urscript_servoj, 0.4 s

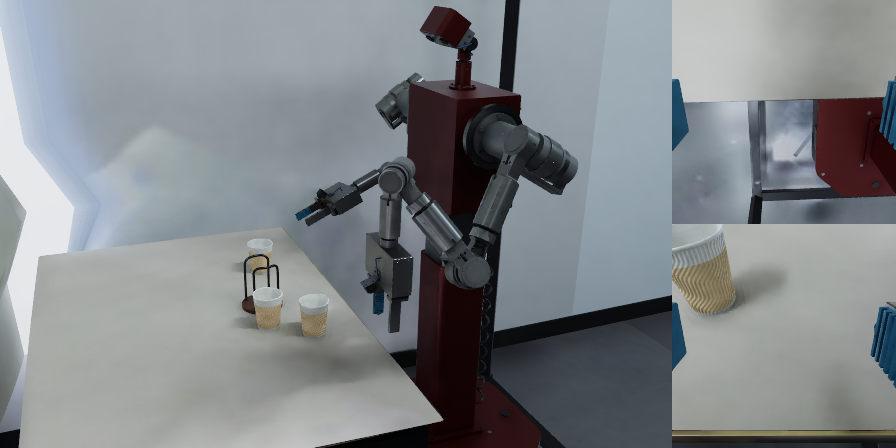R joints 55 -93 74 119 -31 -21 -151, 315 -336 106, 92 8 -39, 4 -99 -12, 74. L joints -121 -77 110 -117 -35 137 -38, 366 383 133, 0 -3 -100, -1 -100 3, 74. Camera 946 1680 857, -32 -88 -34, -94 34 0
servoj([0.9659, -1.6306, 1.2879, 2.0848, -0.5444, -0.3591, -2.6427]) # right
rq_move(0) # right
servoj([-2.1165, -1.3384, 1.9265, -2.0355, -0.6121, 2.3918, -0.6656]) # left
rq_move(0) # left

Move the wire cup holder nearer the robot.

servoj([1.3295, -1.6392, 1.0367, 1.9453, -0.4310, -0.6387, -2.5565]) # right
